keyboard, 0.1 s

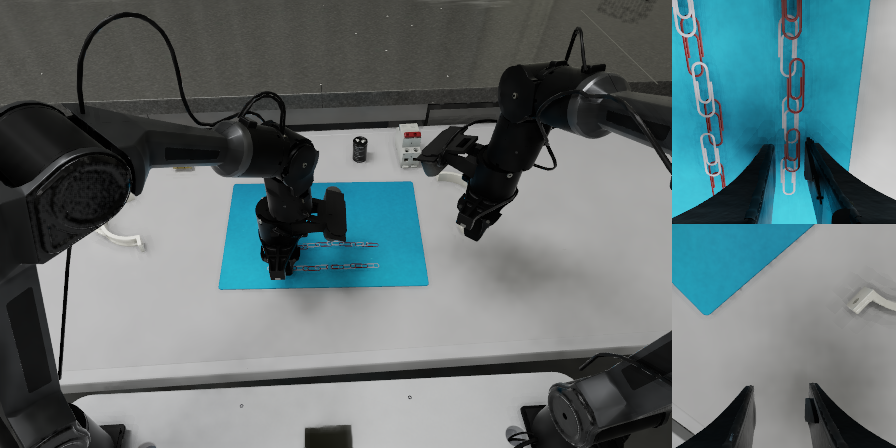R 200 497 417, 0 100 -3, 63 2 78, 26. L -80 576 408, 0 100 -1, 2 -1 -100, 18. Camera 596, 0 76 64, 100 0 0

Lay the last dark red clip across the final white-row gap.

L> r8 z5
